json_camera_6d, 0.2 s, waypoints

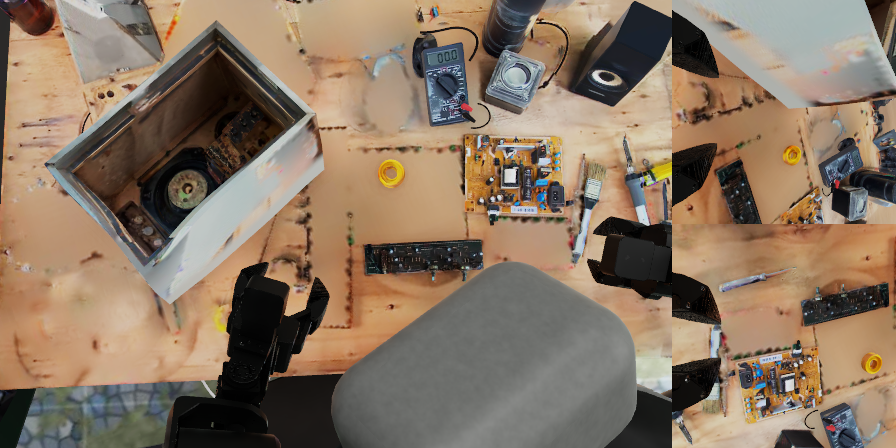R 367 33 1096, -30 -11 95, 19 -98 -6, 34. L -63 70 1091, 21 -54 82, 96 28 -6, 66. Camera 1204, 0 -18 -98
{"right": {"position": [0.367, 0.033, 1.096], "rotation": [-0.935, -0.164, -0.316, 0.191, -0.980, -0.056], "gripper": 0.034}, "left": {"position": [-0.063, 0.070, 1.091], "rotation": [0.200, -0.795, -0.573, 0.958, 0.282, -0.056], "gripper": 0.066}}

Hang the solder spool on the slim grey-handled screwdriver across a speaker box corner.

{"right": {"position": [0.362, 0.047, 1.101], "rotation": [-0.953, -0.126, -0.274, 0.146, -0.988, -0.052], "gripper": 0.034}, "left": {"position": [-0.043, 0.049, 1.102], "rotation": [0.217, -0.797, -0.563, 0.953, 0.299, -0.056], "gripper": 0.066}}
